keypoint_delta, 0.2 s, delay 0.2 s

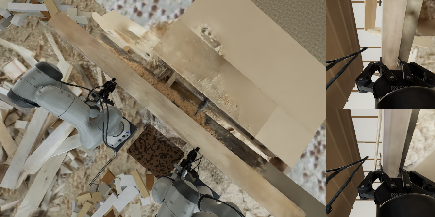R 241 1068 -139, 57 0 82, 0 100 0, 53. L -374 1068 372, 62 0 78, 0 100 0, 53. Camera 1094, 0 99 14, 100 0 0

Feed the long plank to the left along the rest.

R500500500500540500500460500 L499499499500461500500543500
